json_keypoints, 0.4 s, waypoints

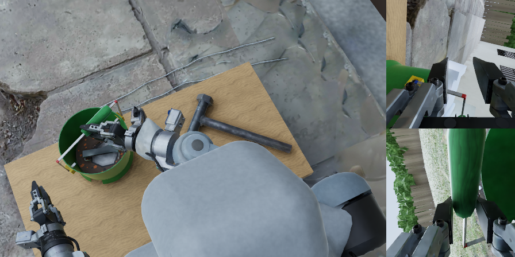R 473 121 375, 66 69 -30, -26 -16 -95, 25. L 391 278 360, 95 2 -31, 30 19 93, 28. Camera -29 67 1481, 33 -16 -93, -43 -90 0
{"right": {"points": [393.9, 37.6, 411.1, 478.6, 124.4, 396.6, 466.6, 117.1, 353.5]}, "left": {"points": [277.0, 275.8, 397.1, 398.2, 283.0, 381.9, 383.7, 273.7, 337.3]}}

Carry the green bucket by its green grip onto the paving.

{"right": {"points": [393.5, 37.1, 463.9, 475.1, 122.3, 439.6, 470.1, 119.3, 420.5]}, "left": {"points": [267.1, 290.2, 397.9, 388.5, 298.9, 383.0, 373.0, 289.6, 336.2]}}
